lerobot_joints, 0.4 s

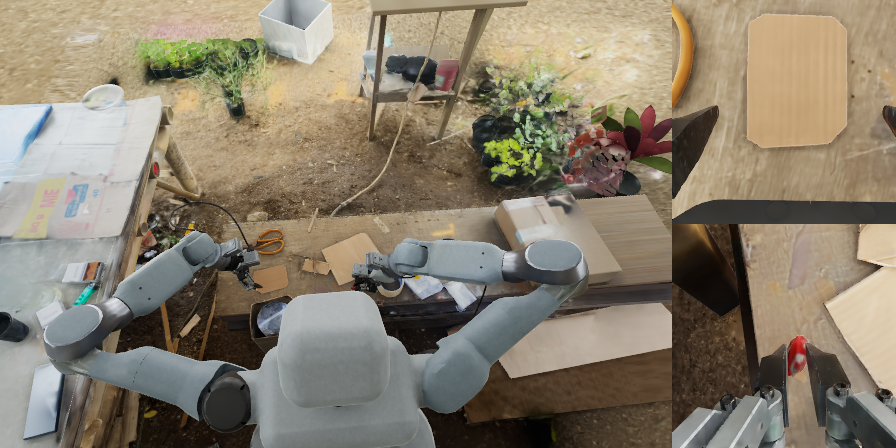R joints 55 35 -111 122 68 -25 -20, 344 -85 78, 7 49 -87, 99 -14 0, 13. L joints 131 21 -77 -103 -46 23 47, 427 239 65, 8 -41 -91, -98 -19 0, 101. Camera -88 -4 1252, 50 -3 -86, -8 -100 -2
{"right_j1.pos": 55.3, "right_j2.pos": 34.9, "right_j3.pos": -111.4, "right_j4.pos": 122.5, "right_j5.pos": 67.8, "right_j6.pos": -25.1, "right_j7.pos": -20.0, "right_grip.pos": 13, "left_j1.pos": 130.6, "left_j2.pos": 21.3, "left_j3.pos": -77.0, "left_j4.pos": -102.9, "left_j5.pos": -45.6, "left_j6.pos": 22.6, "left_j7.pos": 47.4, "left_grip.pos": 99}

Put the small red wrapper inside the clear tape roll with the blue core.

{"right_j1.pos": 67.8, "right_j2.pos": 22.1, "right_j3.pos": -121.5, "right_j4.pos": 116.5, "right_j5.pos": 52.9, "right_j6.pos": -23.9, "right_j7.pos": -38.8, "right_grip.pos": 0, "left_j1.pos": 130.6, "left_j2.pos": 21.3, "left_j3.pos": -77.0, "left_j4.pos": -102.9, "left_j5.pos": -45.6, "left_j6.pos": 22.6, "left_j7.pos": 47.4, "left_grip.pos": 100}
